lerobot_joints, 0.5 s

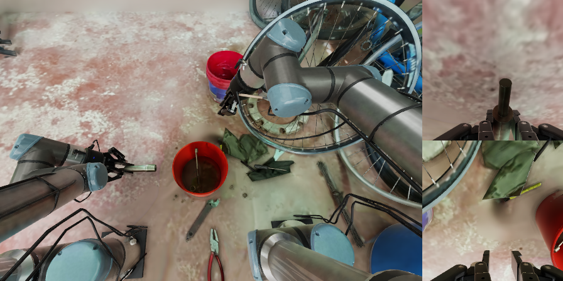R joints 92 -96 116 -116 -69 -72, 443 -68 227, 9 36 -93, -97 25 0, 32. L joints 95 -89 149 -146 -129 96, 295 299 48, 1 -63 -77, 100 0 1, 26. Camera 63 11 743, 44 -6 -89, -6 -100 3
{"right_j1.pos": 91.7, "right_j2.pos": -96.3, "right_j3.pos": 116.0, "right_j4.pos": -116.3, "right_j5.pos": -69.2, "right_j6.pos": -72.2, "right_grip.pos": 36, "left_j1.pos": 94.5, "left_j2.pos": -88.9, "left_j3.pos": 148.6, "left_j4.pos": -146.2, "left_j5.pos": -129.1, "left_j6.pos": 95.9, "left_grip.pos": 30}

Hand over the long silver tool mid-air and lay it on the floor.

{"right_j1.pos": 91.7, "right_j2.pos": -96.3, "right_j3.pos": 116.0, "right_j4.pos": -116.3, "right_j5.pos": -69.2, "right_j6.pos": -72.2, "right_grip.pos": 36, "left_j1.pos": 94.5, "left_j2.pos": -83.0, "left_j3.pos": 149.8, "left_j4.pos": -153.3, "left_j5.pos": -129.1, "left_j6.pos": 95.9, "left_grip.pos": 0}
